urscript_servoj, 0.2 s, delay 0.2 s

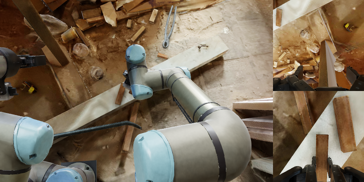R joints 96 -78 125 -137 -92 38, 437 -61 117, 1 -3 -100, 52 85 -3, 23. L joints 73 -126 111 -104 -82 -15, 381 293 512, 50 0 -87, -1 100 0, 87. Camera 75 -1 1067, 32 -6 -95, -7 -100 4
servoj([1.6770, -1.3681, 2.1797, -2.3882, -1.6129, 0.6628]) # right
rq_move(188) # right
servoj([1.2750, -2.1997, 1.9390, -1.8209, -1.4301, -0.2548]) # left
rq_move(1) # left

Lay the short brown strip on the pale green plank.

servoj([1.6770, -1.3551, 2.1870, -2.4078, -1.6129, 0.6627]) # right
rq_move(255) # right
